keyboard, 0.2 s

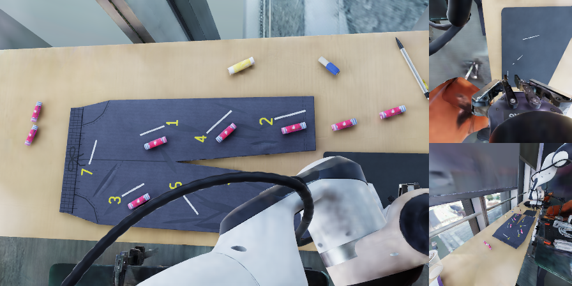R 222 813 -15, 19 98 -2, 6 1 100, 22. Camera 850, -17 97 18, 99 17 0

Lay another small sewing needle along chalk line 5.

> d1
